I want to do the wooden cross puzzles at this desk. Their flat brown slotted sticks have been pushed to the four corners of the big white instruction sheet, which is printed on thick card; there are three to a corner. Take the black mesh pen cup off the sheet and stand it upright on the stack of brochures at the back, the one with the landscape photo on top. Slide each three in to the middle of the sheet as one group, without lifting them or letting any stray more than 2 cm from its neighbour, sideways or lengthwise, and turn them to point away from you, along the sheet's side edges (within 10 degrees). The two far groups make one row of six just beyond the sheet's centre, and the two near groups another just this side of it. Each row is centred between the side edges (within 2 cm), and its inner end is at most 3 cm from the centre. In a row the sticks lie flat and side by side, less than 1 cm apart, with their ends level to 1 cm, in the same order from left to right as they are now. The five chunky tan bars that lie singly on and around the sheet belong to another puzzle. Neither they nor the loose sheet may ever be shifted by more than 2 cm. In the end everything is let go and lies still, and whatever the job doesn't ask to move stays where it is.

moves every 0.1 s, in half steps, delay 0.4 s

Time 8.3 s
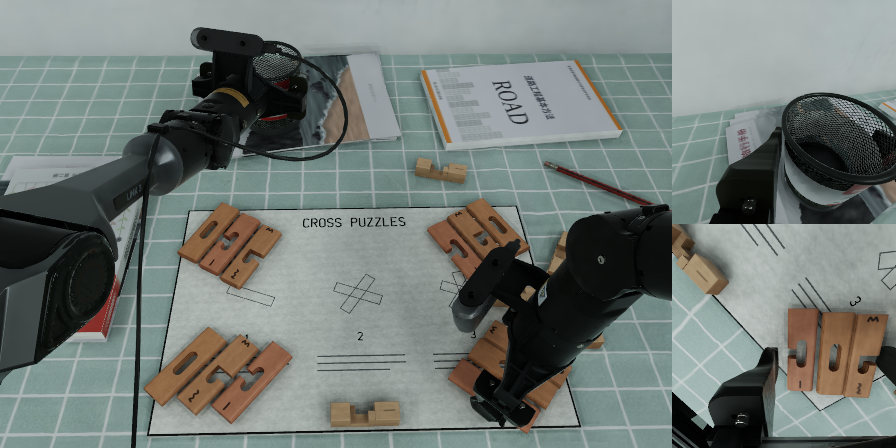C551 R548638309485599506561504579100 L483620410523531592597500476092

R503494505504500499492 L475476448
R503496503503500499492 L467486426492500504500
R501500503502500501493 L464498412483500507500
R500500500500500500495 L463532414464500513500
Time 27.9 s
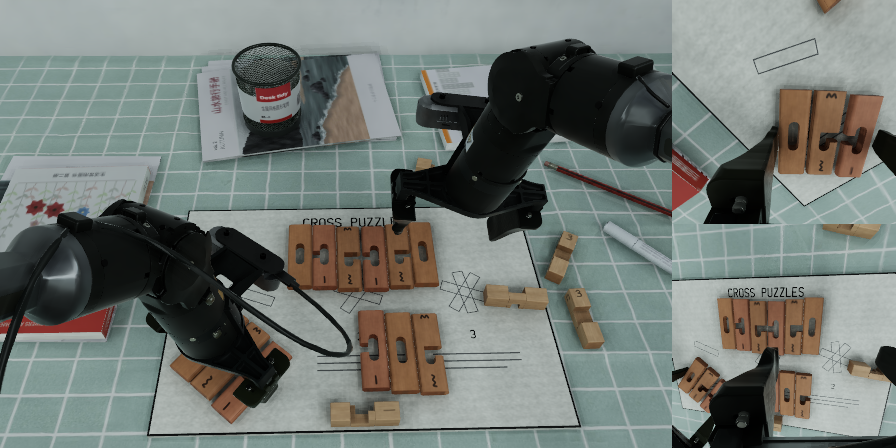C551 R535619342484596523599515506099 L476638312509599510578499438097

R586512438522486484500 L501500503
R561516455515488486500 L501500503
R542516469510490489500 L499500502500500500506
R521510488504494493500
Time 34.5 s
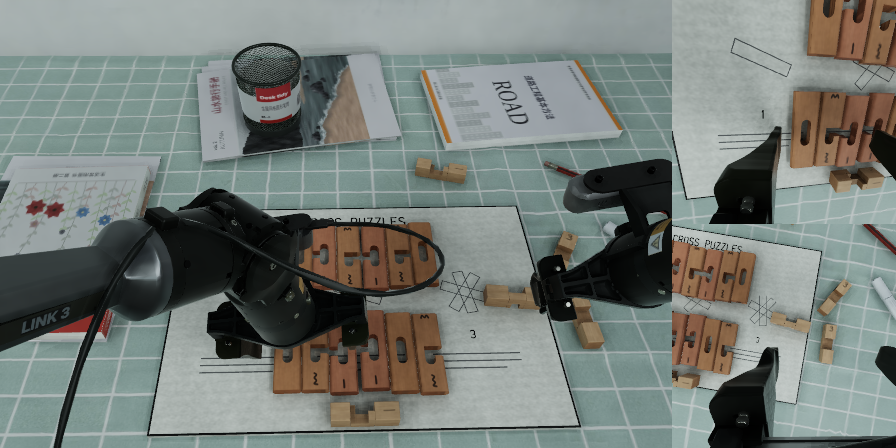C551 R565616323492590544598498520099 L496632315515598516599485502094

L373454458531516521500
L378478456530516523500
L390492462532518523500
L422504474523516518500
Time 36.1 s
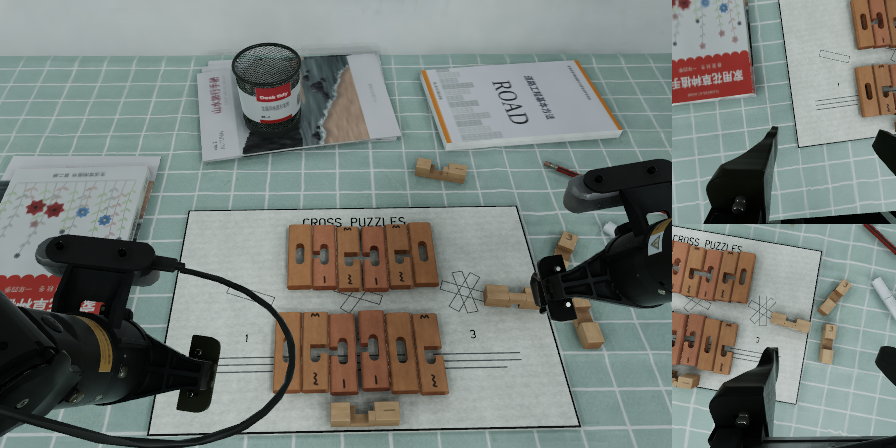C551 R565616323492590544598498520099 L463616302505590542599501485099

hold
hold
hold
hold
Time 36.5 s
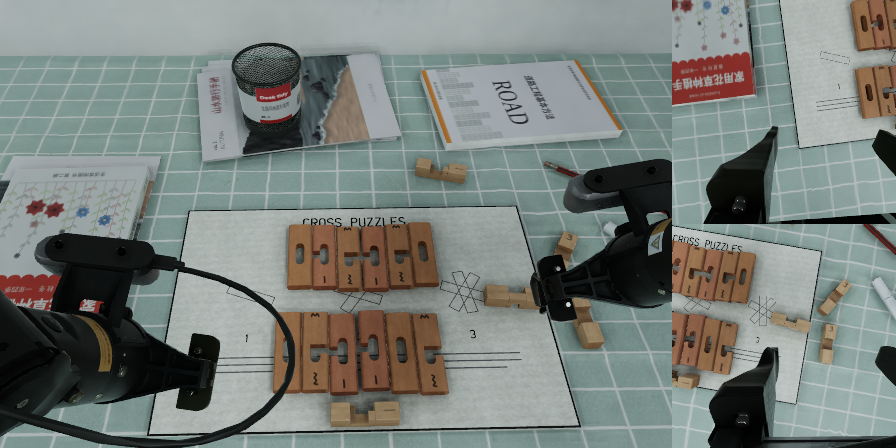C551 R565616323492590544598498520099 L463616303505590543599502485099

hold
hold
hold
hold
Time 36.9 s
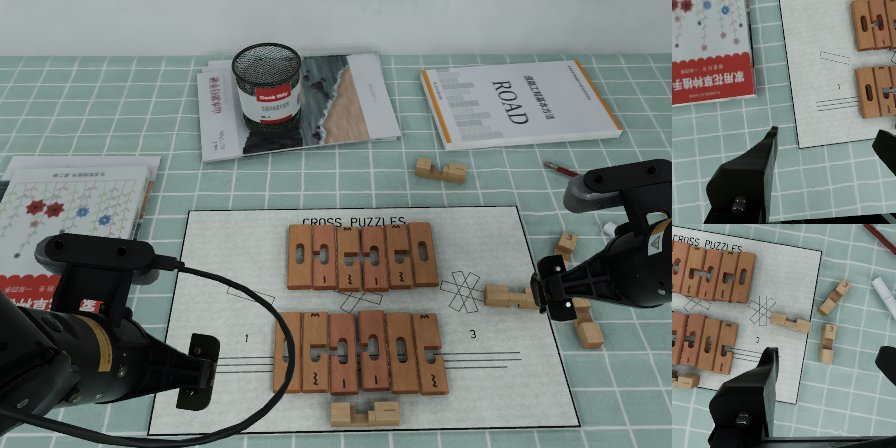C551 R565616323492590544598498520099 L463616303505590543599502485099

hold
hold
hold
hold
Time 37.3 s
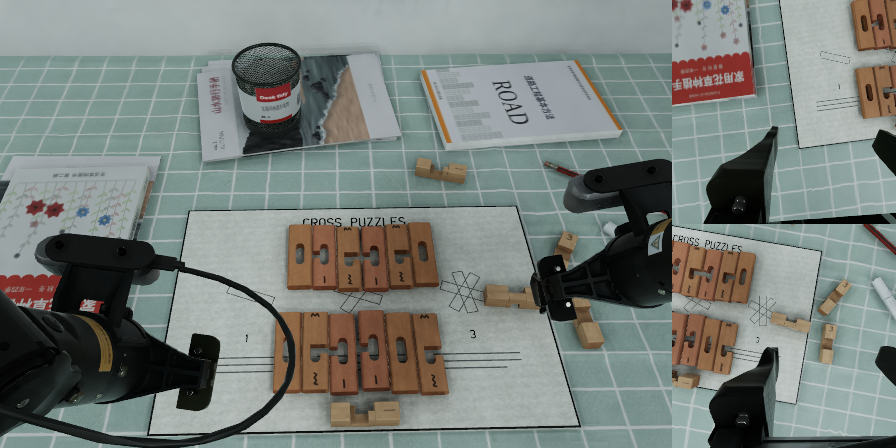C551 R565616323492590544598498520099 L463616303505590543599502485099

done
